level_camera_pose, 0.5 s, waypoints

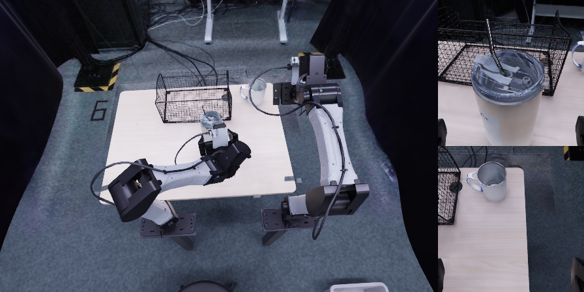R 224 622 555, -4 72 70, 100 0 6, 97. L -30 769 482, -22 29 93, 97 -1 23, 97. Camera 949, -2 87 49, 100 2 0
R556656389496572570600500506097 L492692370478529593597499523097

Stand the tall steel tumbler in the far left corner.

R556656389496572570600500506098 L489707386479532592598504521098
